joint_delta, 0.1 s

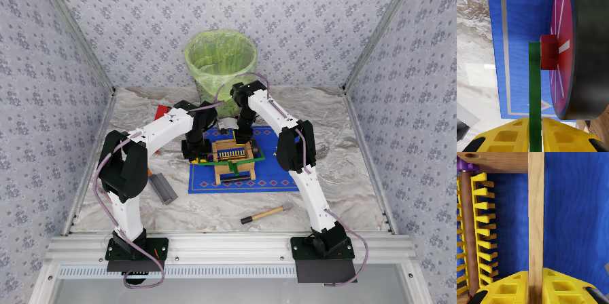R joints 28 148 140 -86 -18 -68, 398 -36 62, -20 24 -95, 98 12 -18, 8. L joints -32 113 90 -72 4 -37, 294 109 92, -11 -1 -99, 10 -100 0, 8. Camera -112 -2 853, 50 0 -87, 0 -100 -1

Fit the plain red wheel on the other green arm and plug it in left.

R500499499507499521492 L511493497504502496492
